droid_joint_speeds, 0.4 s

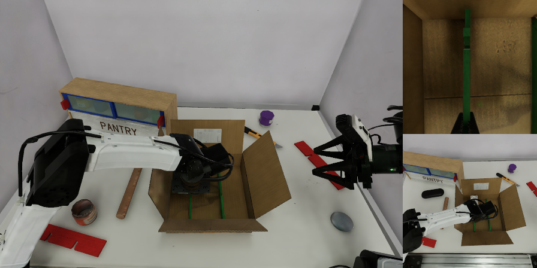R joints -10 55 57 -71 -64 -67, 189 -278 272, 31 86 -42, -94 34 1, 63. L joints -64 128 102 -55 -23 -63, 268 11 54, 42 5 -91, 3 -100 -4, 5. Camera -183 -18 678, 74 0 -67, 2 -100 2

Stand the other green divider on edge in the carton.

[0.00, 0.00, 0.00, 0.00, 0.00, 0.00, 0.33, 0.00, 0.02, -0.07, 0.10, 0.01, 0.00, 1.00]
